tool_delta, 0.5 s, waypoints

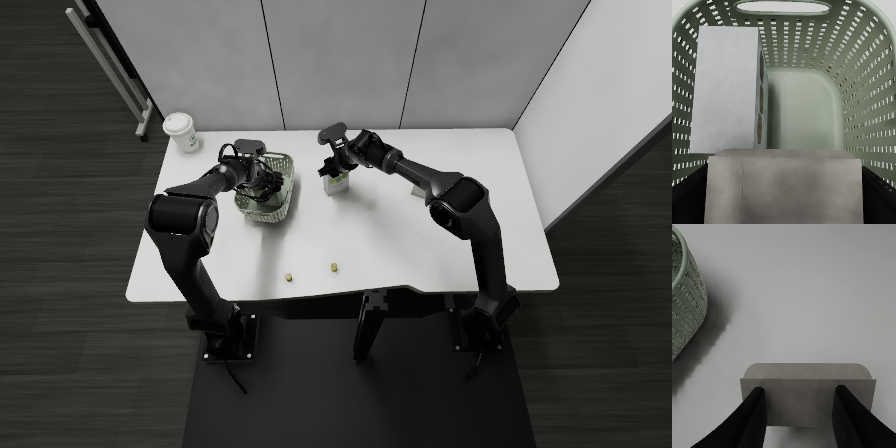R -6 801 634, -27 82 50, 86 -2 51, 36. L -211 825 590, 5 89 46, 99 -1 -11, 74. Camera 934, -1 88 48, 100 1 0

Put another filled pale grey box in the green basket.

R501523495496497511501 L505502481500498501515
